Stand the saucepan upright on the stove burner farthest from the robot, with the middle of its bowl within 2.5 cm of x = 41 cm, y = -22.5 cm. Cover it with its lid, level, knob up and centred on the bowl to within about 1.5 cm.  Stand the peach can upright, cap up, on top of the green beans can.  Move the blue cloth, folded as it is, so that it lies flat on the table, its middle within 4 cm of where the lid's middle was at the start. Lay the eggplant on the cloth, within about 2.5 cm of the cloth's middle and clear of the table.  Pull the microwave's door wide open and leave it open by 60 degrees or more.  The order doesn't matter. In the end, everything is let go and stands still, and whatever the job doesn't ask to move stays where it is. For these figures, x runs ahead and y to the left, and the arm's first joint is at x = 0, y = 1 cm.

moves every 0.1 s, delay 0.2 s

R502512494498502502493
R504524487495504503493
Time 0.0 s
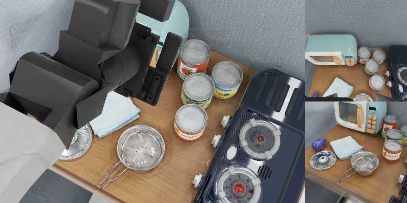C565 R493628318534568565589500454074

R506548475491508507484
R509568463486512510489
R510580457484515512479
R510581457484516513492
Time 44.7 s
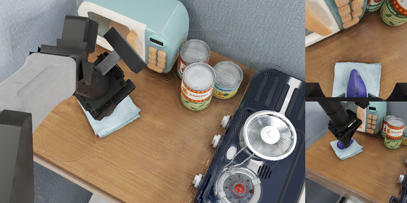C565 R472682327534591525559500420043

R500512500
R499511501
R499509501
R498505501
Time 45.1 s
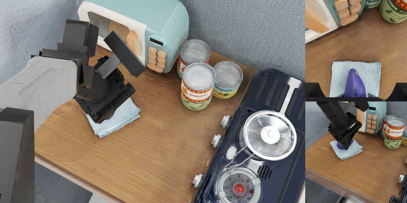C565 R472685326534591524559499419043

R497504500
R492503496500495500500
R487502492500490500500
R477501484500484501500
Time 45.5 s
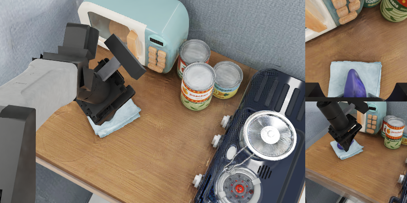C565 R472686325535590525559499419043

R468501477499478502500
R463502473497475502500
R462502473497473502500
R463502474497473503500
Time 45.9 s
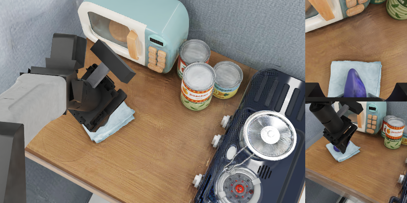C565 R468686321534589531568499427043

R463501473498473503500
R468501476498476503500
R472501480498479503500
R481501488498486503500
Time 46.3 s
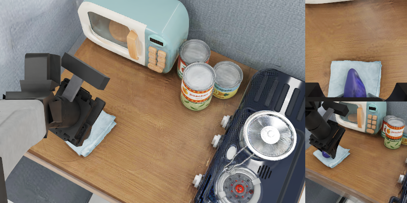C565 R458686313526589537584498445043

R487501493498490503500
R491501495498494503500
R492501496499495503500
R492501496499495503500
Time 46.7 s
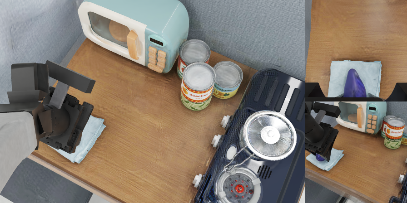C565 R455686310522590539589498455043

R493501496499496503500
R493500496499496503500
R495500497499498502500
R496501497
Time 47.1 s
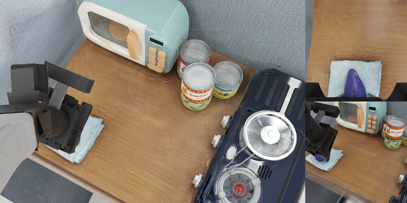C565 R454686310520590539590498457043

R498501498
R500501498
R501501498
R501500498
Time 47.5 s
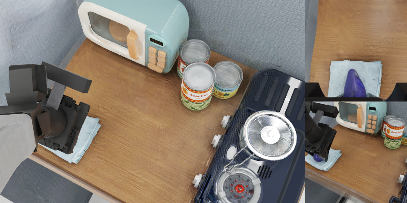C565 R453686310518590540591500459043

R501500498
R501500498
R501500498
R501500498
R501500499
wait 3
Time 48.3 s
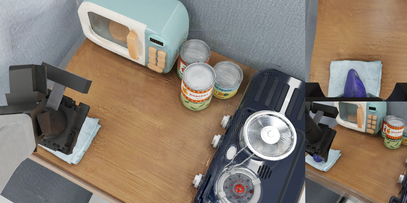C565 R452686309518590539591500459043

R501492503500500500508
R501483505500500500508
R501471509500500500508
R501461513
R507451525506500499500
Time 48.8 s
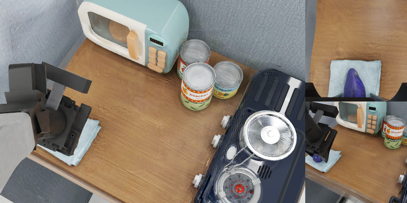C565 R452685308517592536591499459051

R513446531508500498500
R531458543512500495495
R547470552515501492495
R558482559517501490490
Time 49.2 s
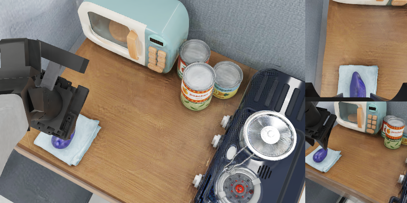C565 R453672314518590539591500459051

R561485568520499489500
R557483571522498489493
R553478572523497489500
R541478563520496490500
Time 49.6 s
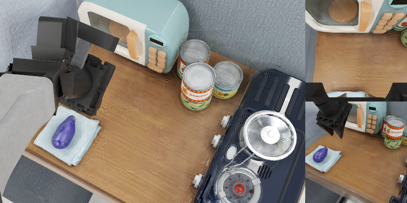C565 R469670326525586545589498454039

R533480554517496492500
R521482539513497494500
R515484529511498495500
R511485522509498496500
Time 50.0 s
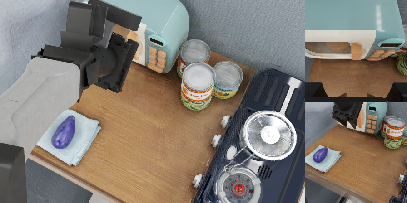C565 R479669339529578555589499455038

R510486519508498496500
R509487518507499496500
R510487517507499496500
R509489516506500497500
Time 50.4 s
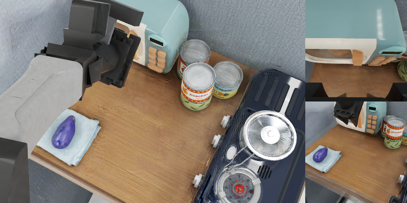C565 R480669341529576558590500456038

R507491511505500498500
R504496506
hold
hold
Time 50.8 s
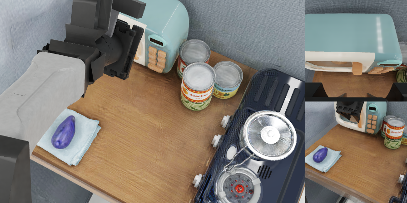C565 R482666345530572562590500456038

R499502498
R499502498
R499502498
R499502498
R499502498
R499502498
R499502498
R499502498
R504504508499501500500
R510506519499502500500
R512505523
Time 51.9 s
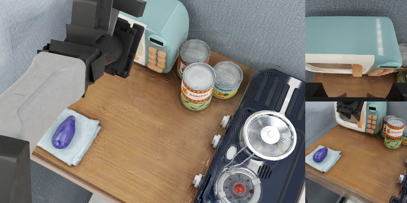C565 R483665346530572563590500456038

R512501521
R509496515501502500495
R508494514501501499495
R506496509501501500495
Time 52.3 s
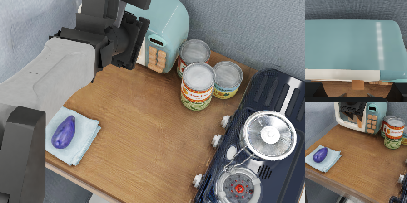C565 R485668352531573561590500456037

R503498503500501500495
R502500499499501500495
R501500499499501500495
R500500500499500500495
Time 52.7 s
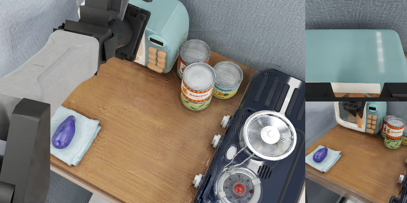C565 R487667355532572562589500455026

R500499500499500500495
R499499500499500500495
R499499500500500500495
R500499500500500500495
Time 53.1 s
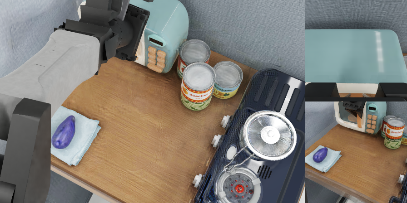C565 R487667355532572562589499455019

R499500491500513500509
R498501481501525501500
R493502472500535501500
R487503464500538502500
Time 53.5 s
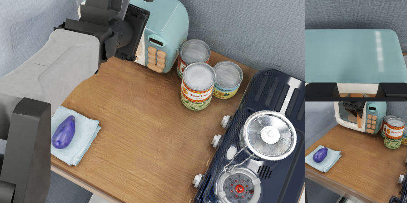C565 R487667355534572561588499452019

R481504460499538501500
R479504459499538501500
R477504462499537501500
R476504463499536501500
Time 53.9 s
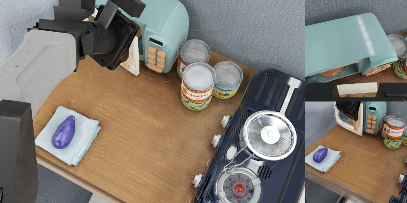C565 R481667349551572547569499428019

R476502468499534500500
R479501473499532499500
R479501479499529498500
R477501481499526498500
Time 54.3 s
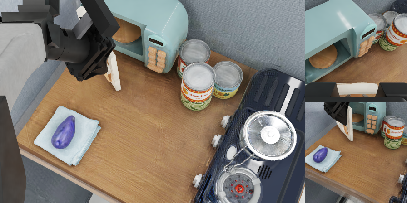C565 R471667342561574530545499411019

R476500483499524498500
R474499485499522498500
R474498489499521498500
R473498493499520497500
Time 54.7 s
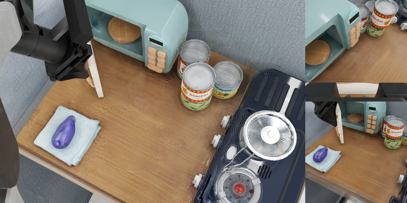C565 R462667339566574515523498403019

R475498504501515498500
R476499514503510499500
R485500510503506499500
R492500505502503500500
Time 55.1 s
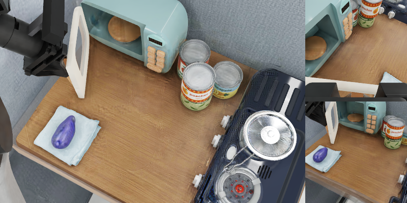C565 R453667341569573503507498400019

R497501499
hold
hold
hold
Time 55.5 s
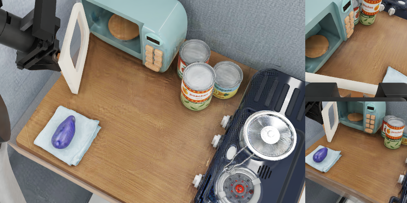C565 R450667343569572503504500400019

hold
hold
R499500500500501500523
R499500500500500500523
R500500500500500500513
